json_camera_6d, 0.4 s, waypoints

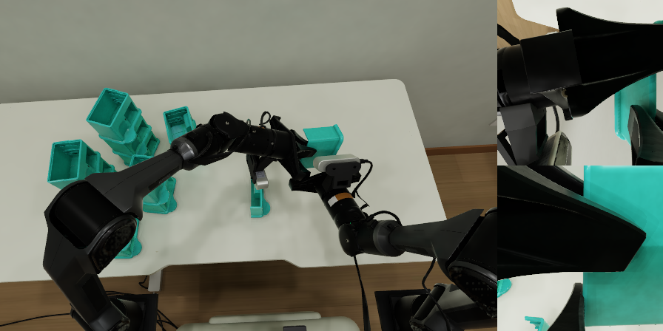R 154 -9 723, -25 -66 71, 96 -11 24, 79. L 130 -33 673, 86 11 50, -24 -78 58, 2. Camera 852, -4 -40 -91
{"right": {"position": [0.154, -0.009, 0.723], "rotation": [0.084, -0.746, -0.660, 0.965, -0.106, 0.241], "gripper": 0.079}, "left": {"position": [0.130, -0.033, 0.673], "rotation": [-0.453, 0.621, 0.640, -0.239, -0.776, 0.583], "gripper": 0.002}}

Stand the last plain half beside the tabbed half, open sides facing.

{"right": {"position": [0.159, 0.012, 0.701], "rotation": [0.081, -0.750, -0.656, 0.962, -0.114, 0.249], "gripper": 0.094}, "left": {"position": [0.129, -0.031, 0.674], "rotation": [-0.469, 0.603, 0.645, -0.234, -0.789, 0.568], "gripper": 0.000}}
